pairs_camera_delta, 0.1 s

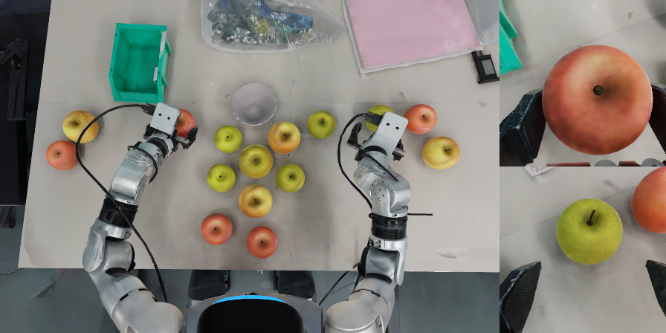R 290 -77 822, 33 -53 78, 90 42 -10, 82. L -160 -99 840, 30 -55 78, 92 38 -9, 68. Camera 852, -1 -19 -98

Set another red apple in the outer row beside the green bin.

R: position x=+1 y=-4 z=-5 rotation rx=+0.6 ry=+0.1 rz=-0.2 grip=+1 | L: position x=-2 y=-5 z=-4 rotation rx=+1.0 ry=+0.4 rz=-0.6 grip=-15
